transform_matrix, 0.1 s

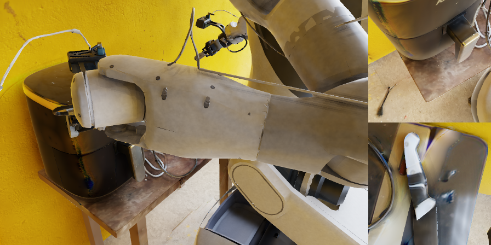R 453 -239 227, 78 14 -61, 19 -98 2, 116. L 260 413 302, 72 -40 -57, -49 -87 -2, 126. Camera -204 737 619, 52 -68 -52, -80 -61 0
right matrix: 0.596 0.185 0.781 0.453 0.125 -0.983 0.138 -0.239 0.793 0.015 -0.609 0.227; gripper: 0.116
left matrix: 0.489 -0.492 0.720 0.260 -0.292 -0.870 -0.397 0.413 0.822 -0.016 -0.570 0.302; gripper: 0.126

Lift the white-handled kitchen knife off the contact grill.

right matrix: 0.608 0.202 0.768 0.453 0.138 -0.979 0.149 -0.239 0.782 0.016 -0.623 0.220; gripper: 0.105
left matrix: 0.477 -0.555 0.681 0.259 -0.328 -0.832 -0.448 0.393 0.815 -0.010 -0.579 0.309
